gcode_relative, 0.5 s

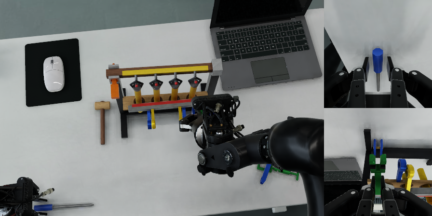R 438 -80 160, 58 -1 -82, 0 100 -1, 11. L 262 363 18, -1 -34 -94, 100 -3 1, 33. Camera 93 54 1212, 33 -3 -94, -9 -100 0

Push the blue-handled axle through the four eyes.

T1 G91 G1 X1.9 Y0.5 Z-11.1 A1.2 B-0.2 C0.0 S0.0
T2 G91 G1 X0.0 Y0.5 Z-0.3 A0.1 B0.2 C0.0 S33.9
